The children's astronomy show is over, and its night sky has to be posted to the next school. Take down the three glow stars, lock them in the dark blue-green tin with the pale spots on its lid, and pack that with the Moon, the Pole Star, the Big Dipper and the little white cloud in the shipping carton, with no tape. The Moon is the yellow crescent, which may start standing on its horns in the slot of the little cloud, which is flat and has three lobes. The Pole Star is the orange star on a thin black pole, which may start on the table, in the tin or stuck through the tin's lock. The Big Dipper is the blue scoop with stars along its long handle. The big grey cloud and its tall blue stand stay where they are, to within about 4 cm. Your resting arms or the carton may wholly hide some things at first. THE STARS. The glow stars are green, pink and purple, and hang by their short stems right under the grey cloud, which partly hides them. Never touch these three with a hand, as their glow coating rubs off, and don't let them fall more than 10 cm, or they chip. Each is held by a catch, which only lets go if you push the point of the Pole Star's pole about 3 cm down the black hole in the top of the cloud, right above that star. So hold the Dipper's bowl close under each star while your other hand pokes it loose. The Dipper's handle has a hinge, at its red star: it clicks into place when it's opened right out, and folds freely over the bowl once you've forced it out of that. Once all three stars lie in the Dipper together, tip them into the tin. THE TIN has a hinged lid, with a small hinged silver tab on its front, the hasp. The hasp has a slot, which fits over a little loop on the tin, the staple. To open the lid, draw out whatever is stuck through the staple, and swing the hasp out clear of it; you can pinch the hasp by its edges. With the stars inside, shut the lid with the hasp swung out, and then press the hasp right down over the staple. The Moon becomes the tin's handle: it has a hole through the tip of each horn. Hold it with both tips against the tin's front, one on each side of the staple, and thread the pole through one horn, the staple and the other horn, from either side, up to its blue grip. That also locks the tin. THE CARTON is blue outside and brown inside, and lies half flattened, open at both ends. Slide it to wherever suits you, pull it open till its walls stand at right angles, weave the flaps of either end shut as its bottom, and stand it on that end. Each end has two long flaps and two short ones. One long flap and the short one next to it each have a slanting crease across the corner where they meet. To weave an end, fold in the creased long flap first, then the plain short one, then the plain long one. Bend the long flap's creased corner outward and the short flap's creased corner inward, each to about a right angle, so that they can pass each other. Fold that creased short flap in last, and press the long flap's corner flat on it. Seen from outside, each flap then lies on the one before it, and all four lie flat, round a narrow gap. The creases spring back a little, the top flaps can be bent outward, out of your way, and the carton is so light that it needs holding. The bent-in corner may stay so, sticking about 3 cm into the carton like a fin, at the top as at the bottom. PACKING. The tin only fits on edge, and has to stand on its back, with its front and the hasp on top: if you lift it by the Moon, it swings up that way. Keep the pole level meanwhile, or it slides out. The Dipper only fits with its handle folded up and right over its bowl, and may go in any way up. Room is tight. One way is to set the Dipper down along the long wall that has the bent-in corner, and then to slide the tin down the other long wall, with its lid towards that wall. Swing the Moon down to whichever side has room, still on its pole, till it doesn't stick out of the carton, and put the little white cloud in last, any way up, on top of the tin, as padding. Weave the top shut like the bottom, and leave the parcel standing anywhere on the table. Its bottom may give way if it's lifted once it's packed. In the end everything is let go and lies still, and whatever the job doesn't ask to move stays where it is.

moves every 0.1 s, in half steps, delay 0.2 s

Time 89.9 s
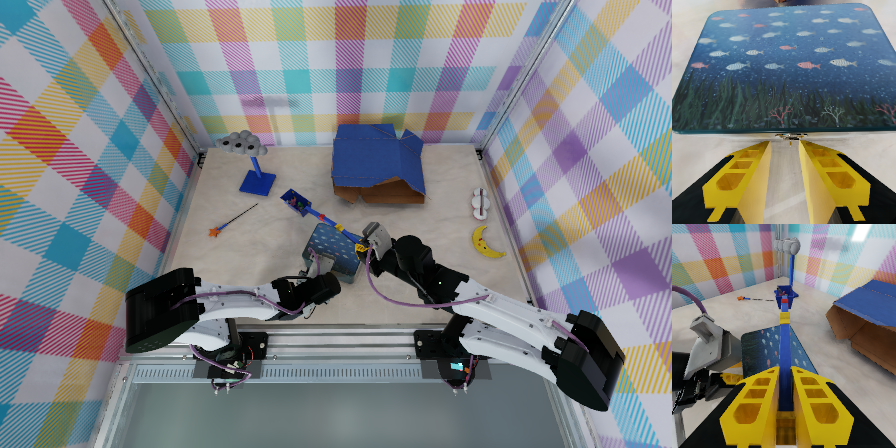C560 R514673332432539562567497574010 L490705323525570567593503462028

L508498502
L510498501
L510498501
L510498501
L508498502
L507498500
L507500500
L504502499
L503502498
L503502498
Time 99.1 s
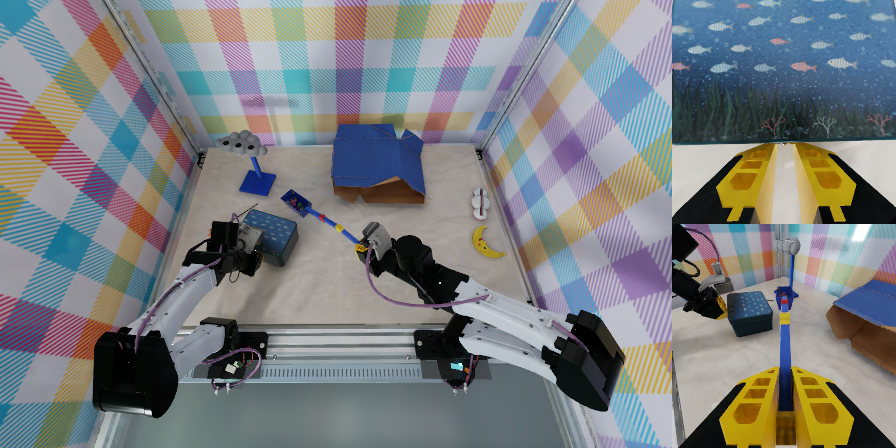C560 R514673332432539562567497574010 L437701335514589543594502465016

L496512447434502523500
L493508447434502523500
L495508453451502516500
L495510457466502511500
L495502453474500508500
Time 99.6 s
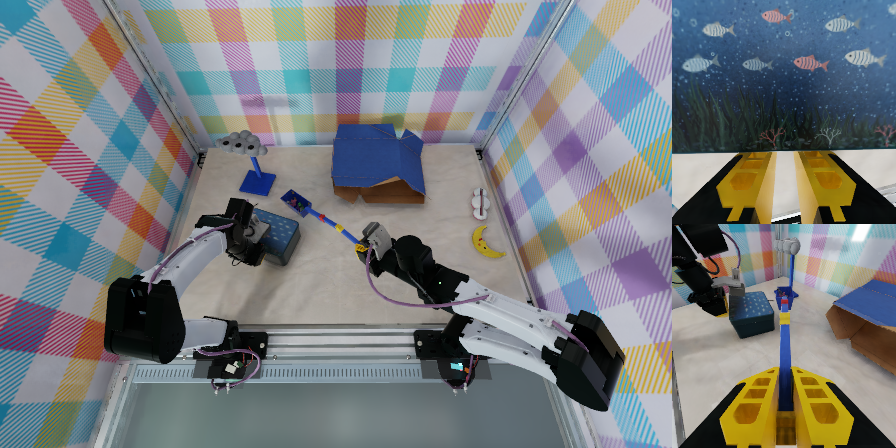C560 R514673332432539562567497574010 L437700335504599514593501463016

L494496451472502509500
L495490453472502509500
L496488455472502509500
L495486453471502507500
L494486451470502508500
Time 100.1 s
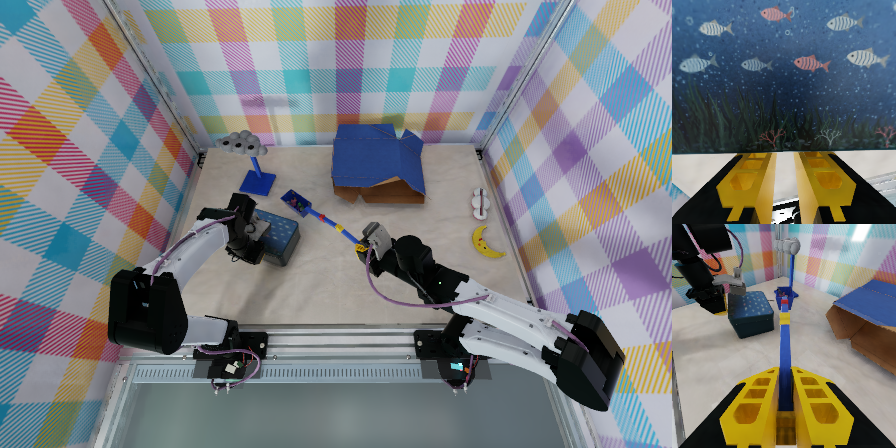C560 R514673332432539562567497574010 L437698334502600509593502464016

L494482451470502508500
L494482451470502508500
L495480457472502509500
L497480463476504507500
L497488463476504507500
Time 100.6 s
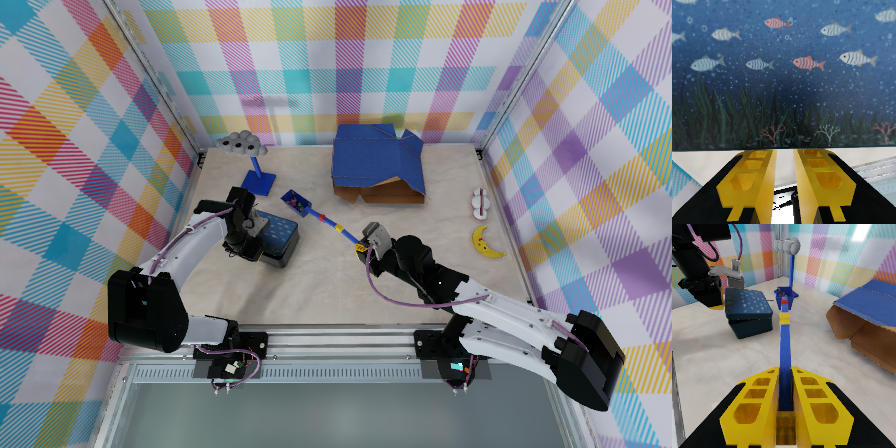C560 R514673332432539562567497574010 L437693333501600506593502464016

L498498461477504506500
L497508459476504507500
L497510459477504506500
L498510461477504506500
L498510461477504506500
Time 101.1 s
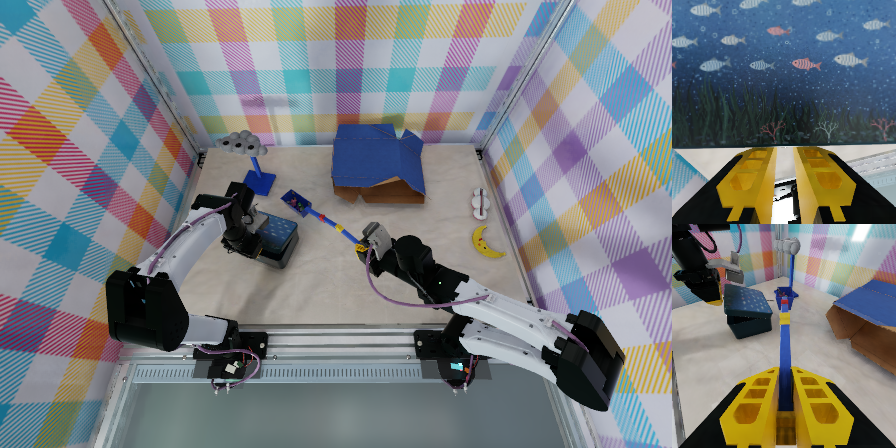C560 R514673332432539562567497574010 L437690334500600505593502464016

L497508463479502505500
L497504471483502504500
L495500479489500502500
L498498487494500502500
L500498493
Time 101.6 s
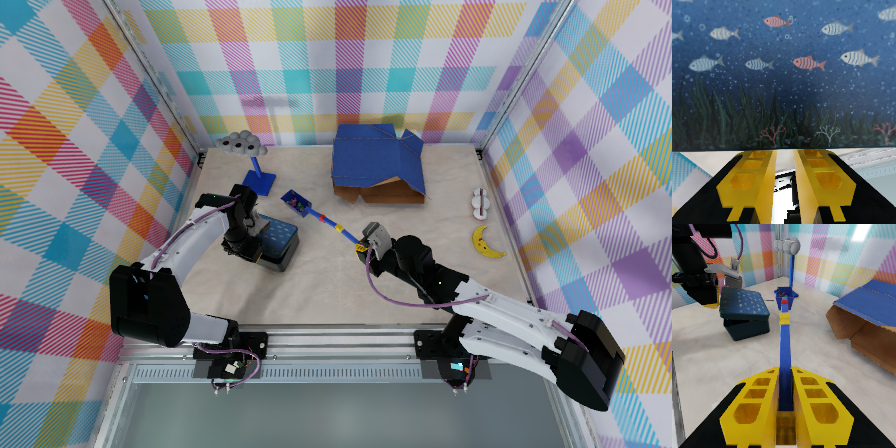C560 R514673332432539562567497574010 L437691330498600497593501463016

hold
hold
hold
hold
R520504479492500491490 L502486499497500499500
